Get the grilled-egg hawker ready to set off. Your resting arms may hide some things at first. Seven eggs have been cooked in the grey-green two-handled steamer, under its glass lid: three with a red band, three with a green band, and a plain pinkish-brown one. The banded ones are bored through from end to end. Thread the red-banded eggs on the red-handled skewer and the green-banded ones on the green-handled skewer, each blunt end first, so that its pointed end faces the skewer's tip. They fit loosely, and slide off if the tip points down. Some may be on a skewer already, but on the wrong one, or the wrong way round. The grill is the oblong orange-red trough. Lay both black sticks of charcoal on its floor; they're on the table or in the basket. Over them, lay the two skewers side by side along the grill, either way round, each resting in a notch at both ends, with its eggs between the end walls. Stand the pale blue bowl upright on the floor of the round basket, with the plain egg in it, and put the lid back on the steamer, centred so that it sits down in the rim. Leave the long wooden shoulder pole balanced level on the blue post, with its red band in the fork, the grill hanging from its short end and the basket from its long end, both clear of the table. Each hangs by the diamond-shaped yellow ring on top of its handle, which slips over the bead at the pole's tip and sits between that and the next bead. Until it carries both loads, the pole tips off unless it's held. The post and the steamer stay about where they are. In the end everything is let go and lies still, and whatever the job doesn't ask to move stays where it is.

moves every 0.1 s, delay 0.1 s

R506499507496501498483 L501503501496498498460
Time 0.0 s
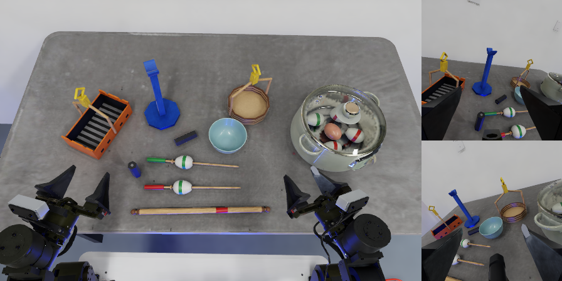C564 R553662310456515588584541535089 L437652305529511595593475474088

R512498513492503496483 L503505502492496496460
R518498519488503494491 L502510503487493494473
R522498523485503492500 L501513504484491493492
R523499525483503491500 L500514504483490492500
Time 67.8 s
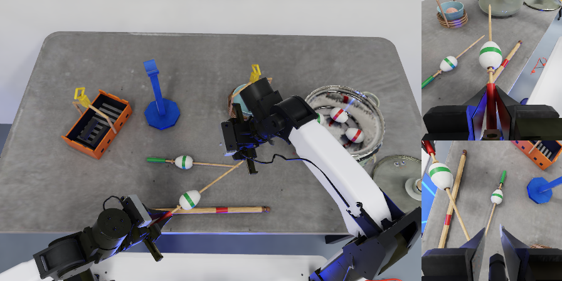C564 R508667324453588505476482595021 L477684289563562547560500420013

R484499469495487490500
R486500470495488491500
R488501471495489491500
R485502469496487490500
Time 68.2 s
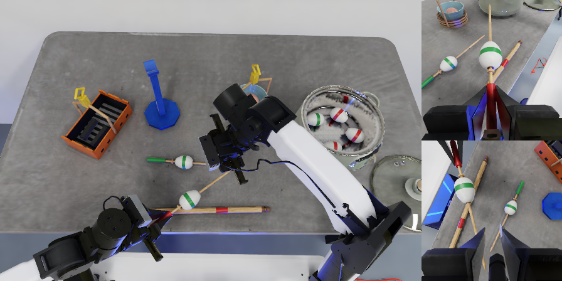C564 R501666315461592496461488591021 L477684289563562547560500420013

R487503471496489492500
R491504475496490492500
R493504479496492493500
R493506479496492493500
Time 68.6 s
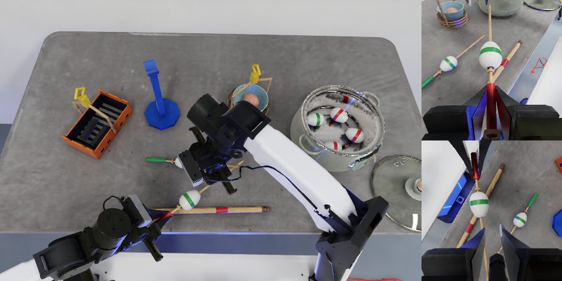C564 R494667306470595489448493585021 L477684289563562547560500420013

R495505482497493494500
R497503485498494495500
R501502490498497496500
R503504493498498497500
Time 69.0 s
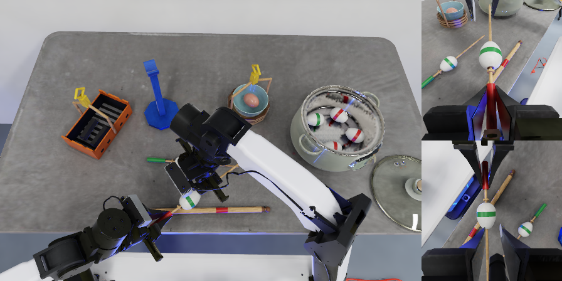C564 R491668302474596486442496582021 L477684289563562547560500420013

R503507494498499497500
R501509493498499498500
R500508493
R500507494499499498500
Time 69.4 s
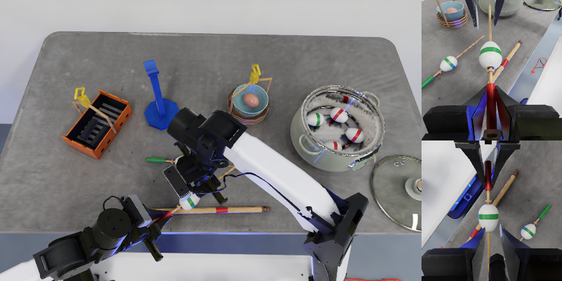C564 R491671301476596485441498581021 L477684289563562547560500420013

R501505494
R503503495
R504501496
R504500496
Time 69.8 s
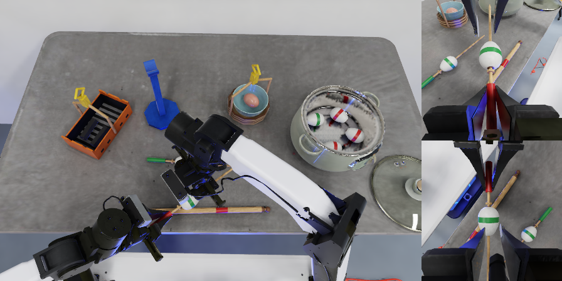C564 R490672300476596485440498580021 L477684289563562547560500420013

R504500496
R504500496
R503500497
R502500498
R502500499
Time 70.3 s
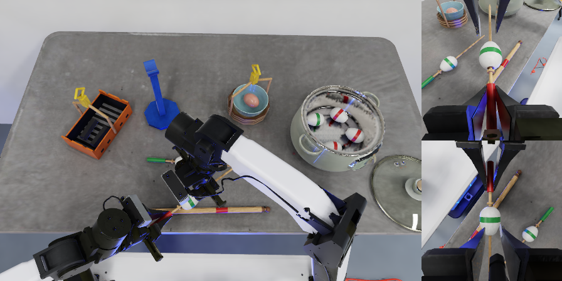C564 R491672299477596484440499580021 L477684289563562547560500420013

R501500499
hold
R501500499499500500536
R501500499499500500536
R501500499499500500522
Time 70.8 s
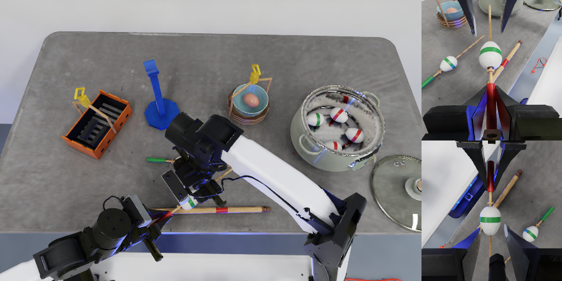C564 R491672299477596484440499580053 L477684289563562547560500420013

hold
hold
hold
hold
R499510498
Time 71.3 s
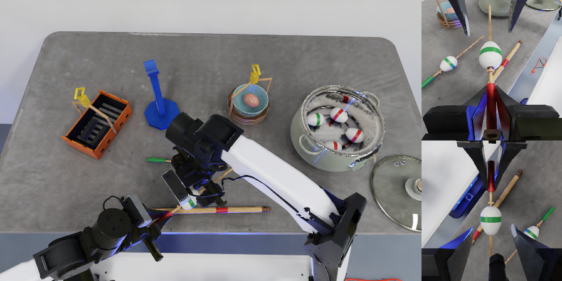C564 R491672299477596484440499580056 L477684289563562547560500420013

R498518496
R496514498
R494510499502500501500
R495510499
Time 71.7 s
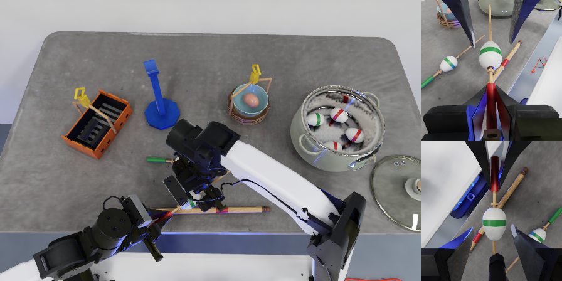C564 R491677298478596483440501580056 L477684289563562547560500420013

R496511499
R497508501
R497506501
R497506501
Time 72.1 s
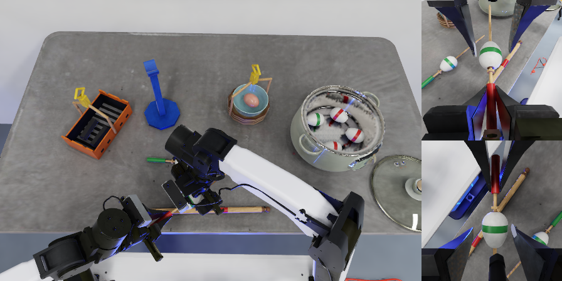C564 R490681297478596483440501580056 L477684289563562547560500420013

R497507501
R497508501
R497506501
R498503501
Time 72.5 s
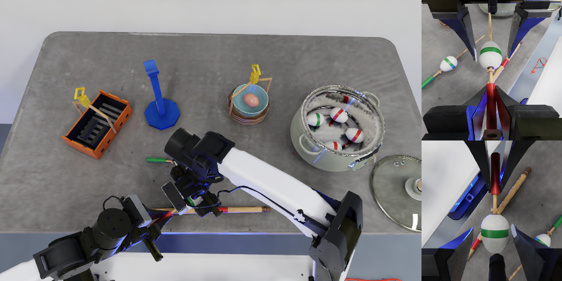C564 R489683297478596483440500580056 L477684289563562547560500420013

R499501501
hold
hold
hold
hold
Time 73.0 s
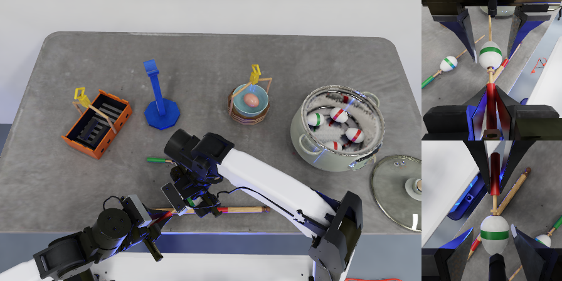C564 R489684297478596483440500580056 L477684289563562547560500420013

hold
hold
R499500501500500500477
R499500501500500500477
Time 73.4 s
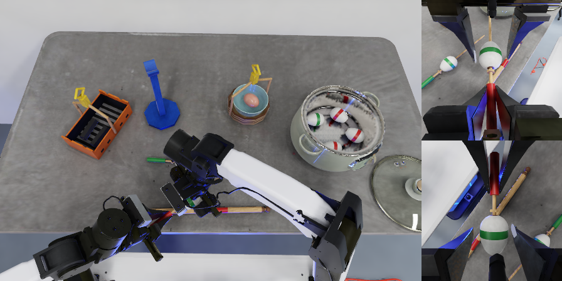C564 R489684297478596484440500580047 L477684289563562547560500420013

R499500501500500500487
R500500500500500499493
R500500500500500499493
R500501500500500500493
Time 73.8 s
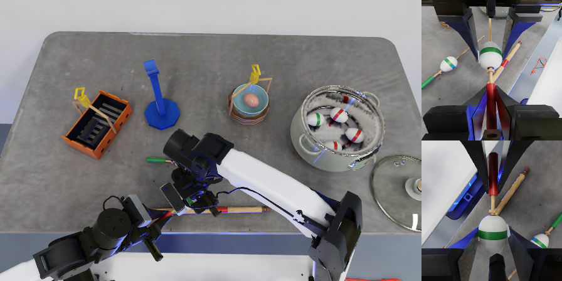C564 R489683297478596485440499580041 L477684289563561547560500420013

R507500505
R515499511
R521499515
R523499515
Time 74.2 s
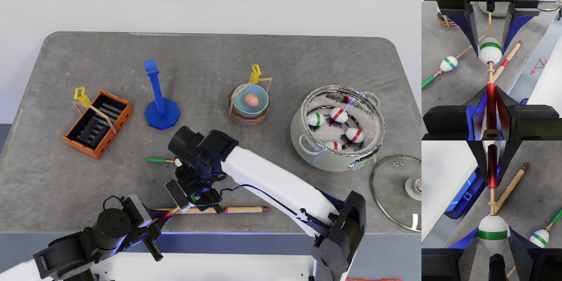C564 R493683301477596485442499581041 L477684289563561548560500420013

R523498514
R523498515
R523498515
R523498514
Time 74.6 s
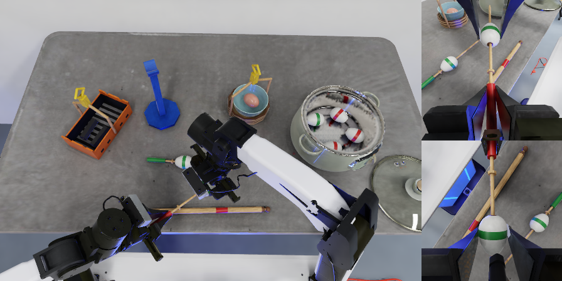C564 R500682306477596485442499581041 L477684289563561548560500420013

R523498514
R522498514
R522498514
R522497514
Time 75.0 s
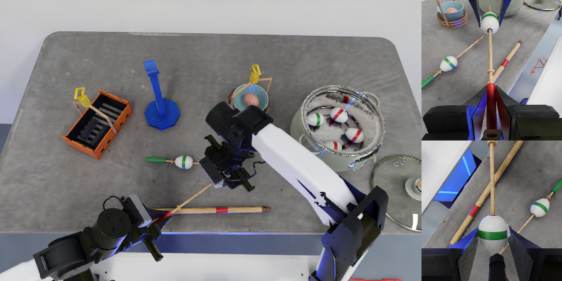C564 R509682312478596485442499581041 L477684289563561547560500420013

R522497514
R522497514
R522498514
R521498513
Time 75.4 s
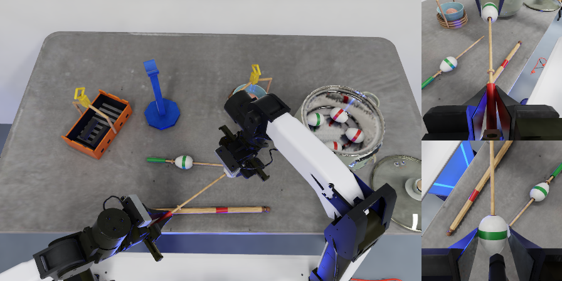C564 R518681319478596486442499581041 L477684289563561547560500420013

R521498513
R520498513
R513499507
R511499505
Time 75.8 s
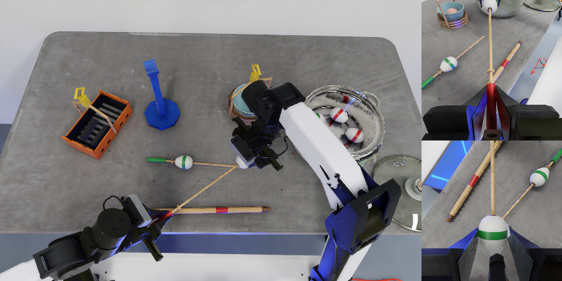C564 R525680324478596486442499581041 L477684289563561547560500420013

R511498506
R512499507
R510500504
R508500503
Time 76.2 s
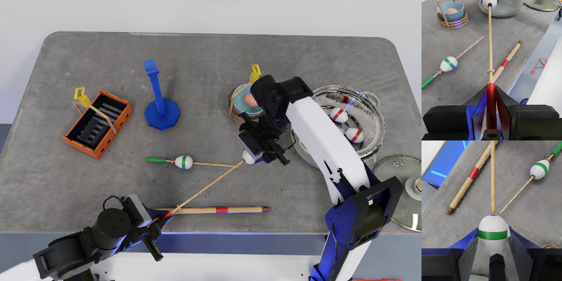C564 R529680327478596486441499581041 L477684289563561547560500420013

R507499503
R506499503
R507499503
R507500502
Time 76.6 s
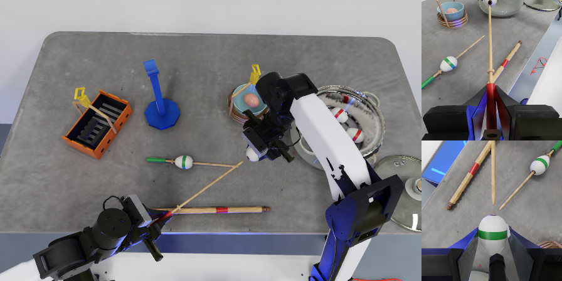C564 R532680329478596486441499581041 L477684289563561547560500420013

R505500501
R502500499
hold
hold
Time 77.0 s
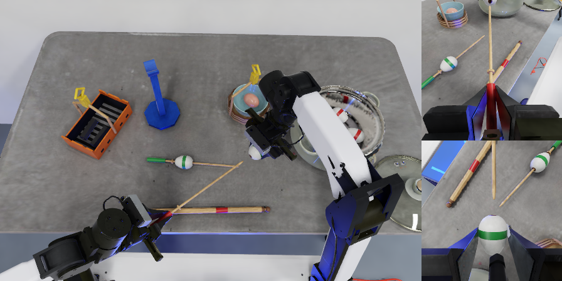C564 R533679330478596485441499581041 L477684289563561547560500420013

hold
hold
hold
hold
hold
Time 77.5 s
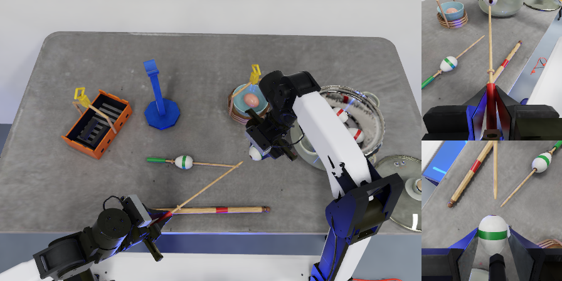C564 R533680330478596484441500581041 L477684289563561547560500420013

hold
R507496503500505501460
R514493506500510501490
R523488509500516501490
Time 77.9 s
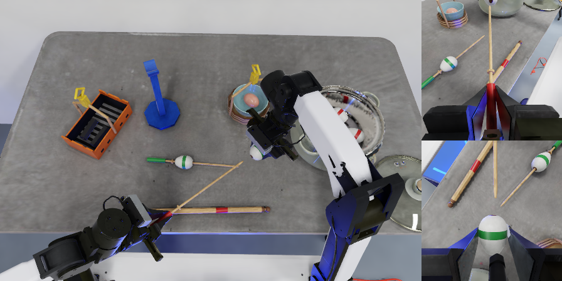C564 R536679331477596485444499583041 L477684289563561547560500420013

R528484511500519501490
R529485511500521501490
R529486511500521501490
R529488511500521502490
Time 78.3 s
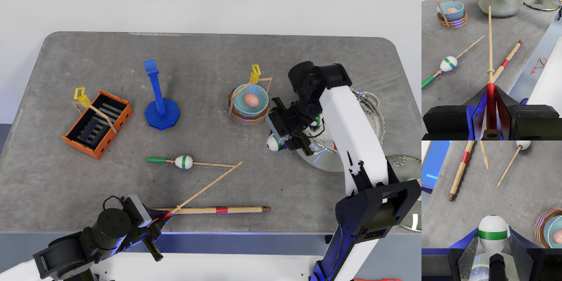C564 R546674335473596491464499593041 L477684289563561547560500420013

R529489511500521502490
R529490511500521501490
R529491512500521501490
R529493512500522502490
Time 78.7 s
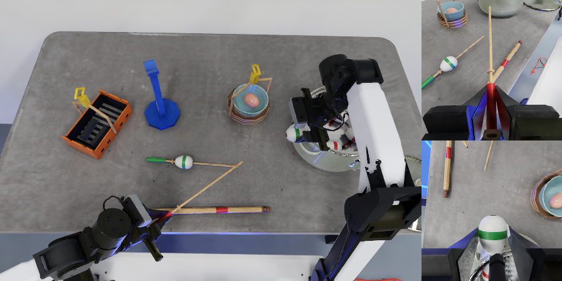C564 R560670340470596500494498600041 L477684289563561547560500420013

R529496512500522502490
R528497514500521502490
R529497515501521502490
R529498515501521502490
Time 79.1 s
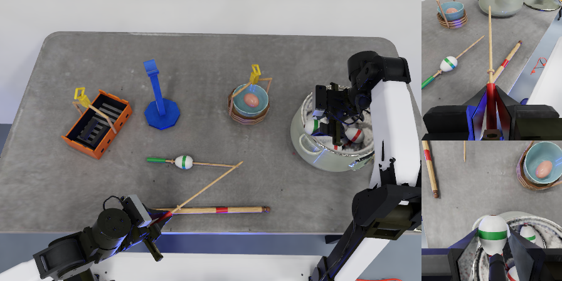C564 R571669345470595508521499598041 L477684289563561547560500420013

R530499515501521501490
R529502515501522501490
R530504515501522501490
R530505515501522502490
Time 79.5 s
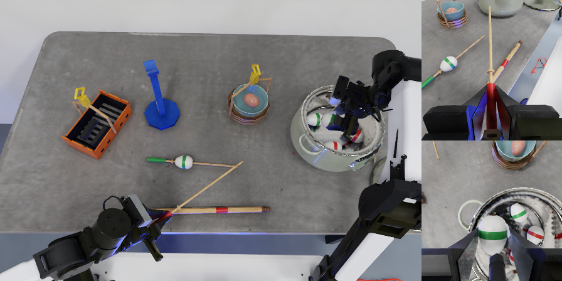C564 R582669349471595515544499590041 L477684289563561547560500420013

R531507516501521502490
R531511516501521501490
R530515516501521501490
R521525513501515501490
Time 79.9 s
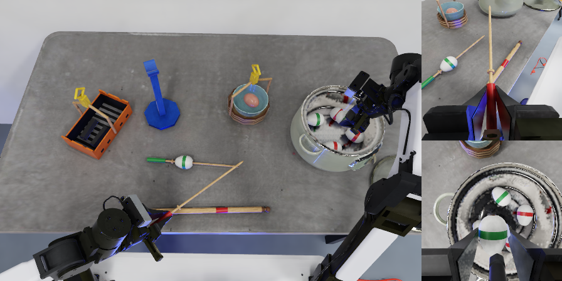C564 R595673354475594523569501573041 L477684289563561547560500420013

R513534509502509500490
R507534507502505499490
R504527509503503499490
R501522510503502498490
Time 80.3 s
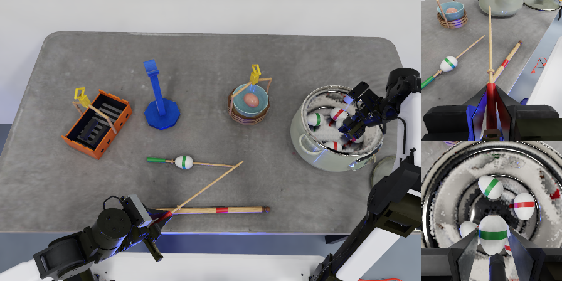C564 R598686355475594523574503567041 L477684289563561547560500420013

R499519509503501498490
R500511507502501498490
R501508507
R500510507
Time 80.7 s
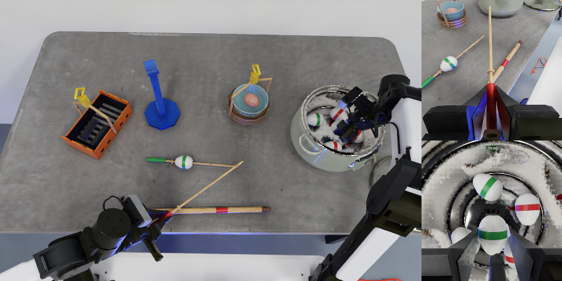C564 R597692356476594525575501566041 L477684289563561547560500420013

R499512506
R499510505
R500505505
R500505505
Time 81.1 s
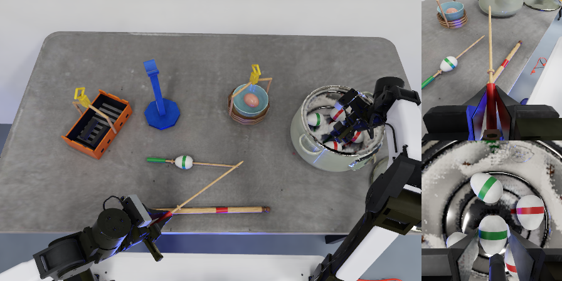C564 R596696358476594525575501566041 L477684289563561547560500420013

R500506505
R500508505
R500508505
R501505504
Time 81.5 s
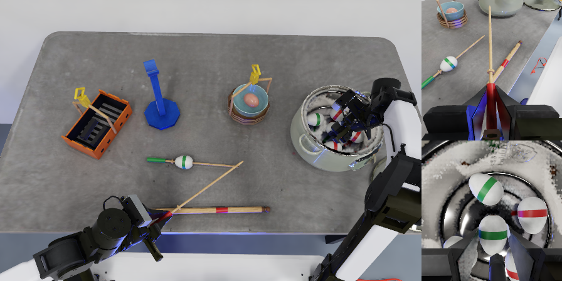C564 R596698358476594525575501566041 L477684289563561547560500420013

R502502503
R502501503
R501501503
R502501503
R502501502
R501501502
R502501503
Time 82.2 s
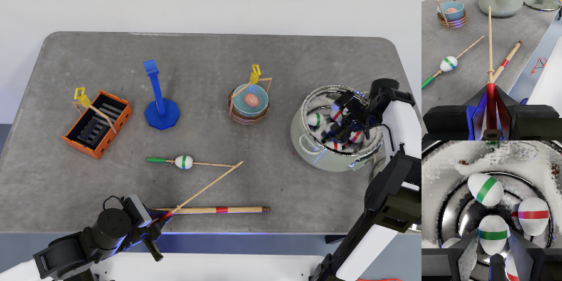C564 R596699358476594525575501566041 L477684289563561547560500420013

R502500503
R502500503
R502500503
R502500503
R502500503
R501500502
hold
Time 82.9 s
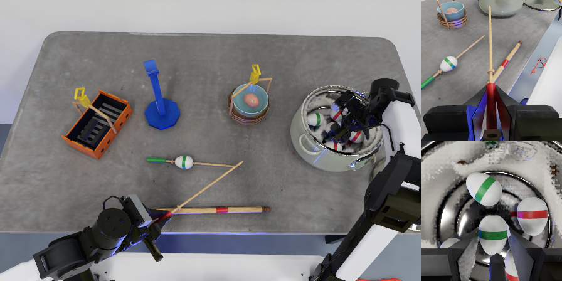C564 R596699359477594526575500566041 L477684289563561547560500420013

hold
hold
R497491500
R495482499
R485483496497499504490
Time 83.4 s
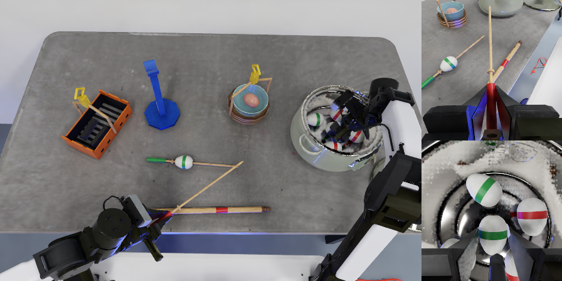C564 R595697359478594526575500566041 L477684289563561547560500420013

R478490494493499508490
R482497494493499507490
R483501493493500507490
R484501494494500507490
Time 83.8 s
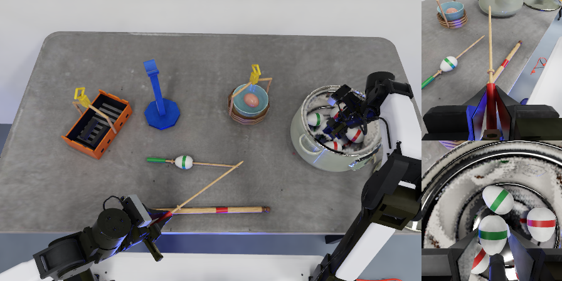C564 R590694358472594520574508566041 L477684289563561547560500420013

R482500496495499507490
R486503496496499505490
R490505497497500504490
R492506498498500503490
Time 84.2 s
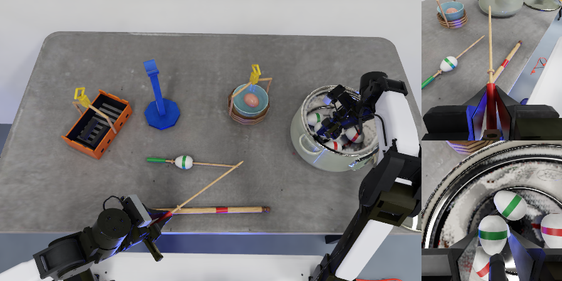C564 R585695356466593514573517566041 L477684289563561547560500420013

R494505498498500503490
R495505499
R496506500
R496507500
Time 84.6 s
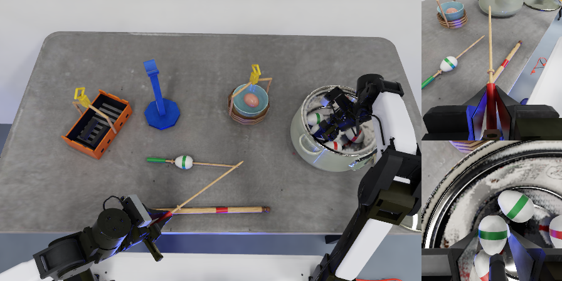C564 R583697356465593512573519566041 L477684289563561547560500420013

R497505500
R498502500
R498500500
R498500500
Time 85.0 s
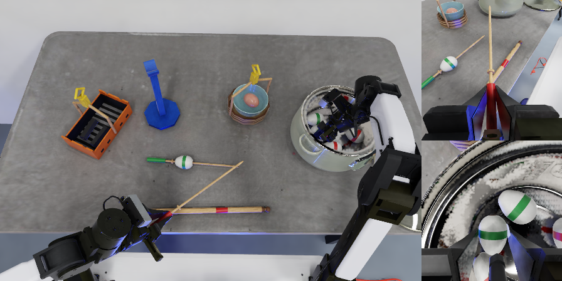C564 R583698356465593512573519566041 L477684289563561547560500420013

R498500500
R498500500
R498500500
R498500500
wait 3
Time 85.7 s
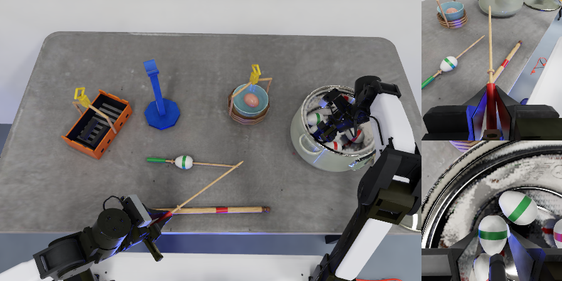C564 R583698356464592512573520566041 L477684289563561547560500420013

hold
R500500500500500500514
R500500500500500500510
R500500500500500500508
hold
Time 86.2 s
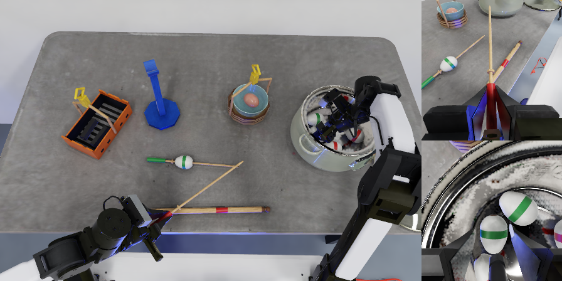C564 R583698356464592512573520566051 L477684289563561547560500420013

hold
hold
R504490499
R507479497
R515471500501500495500
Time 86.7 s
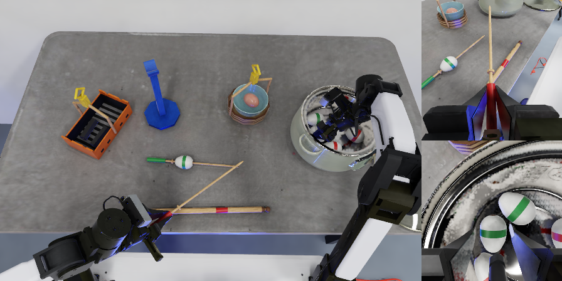C564 R584695356464592513573520565051 L477684289563561547560500420013

R521468502503499491500
R522481509505498485500
R522494512505498482500
R521501516506498481500
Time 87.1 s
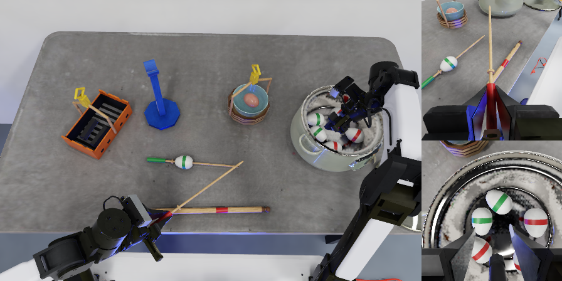C564 R591687359478596518574505567051 L477684289563561547560500420013

R520501517506499482500
R515501513505499487500
R512501510504499489500
R511501509503499490500
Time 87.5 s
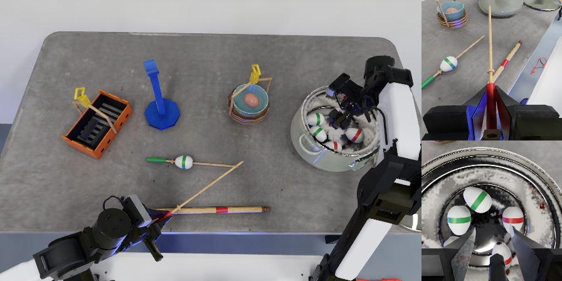C564 R596688364494597524573488567051 L477684289563561547560500420013

R510499509503499490500
R509499507503500492500
R508500506502500493500
R508500506502500493500
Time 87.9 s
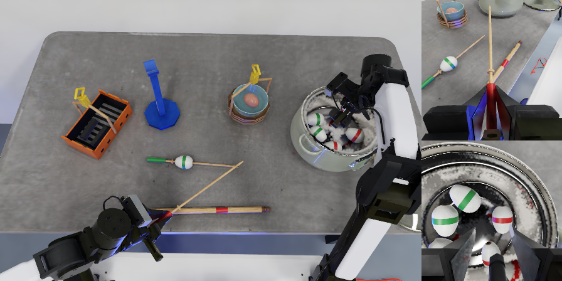C564 R599688367502596527571480567051 L477684289563561547560500420013

R507500507503499493500
R507501506502499494500
R505499504501500496500
R503499502
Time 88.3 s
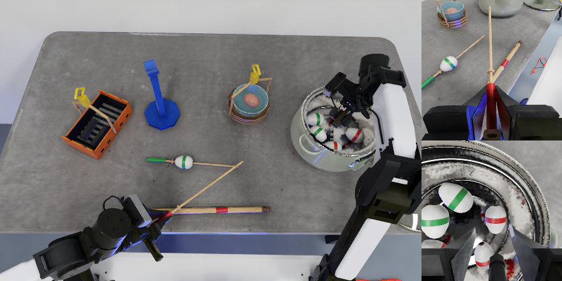C564 R601688369508595529569473567051 L477684289563561547560500420013

hold
hold
hold
hold
hold
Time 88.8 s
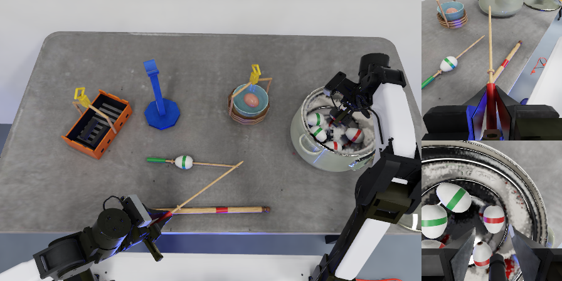C564 R601688369509595529569473567051 L477684289563561547560500420013

hold
hold
R501508503
R502516506
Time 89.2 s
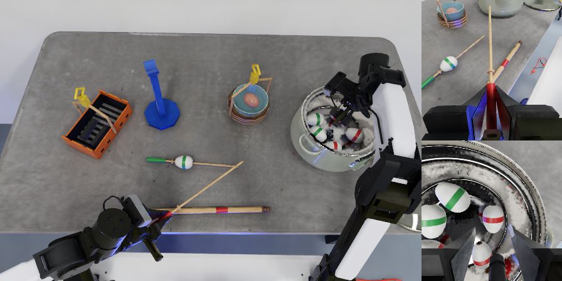C564 R601688369510595530569472567051 L477684289563561547560500420013

R502513505
R502510505
R502509505
R502512504
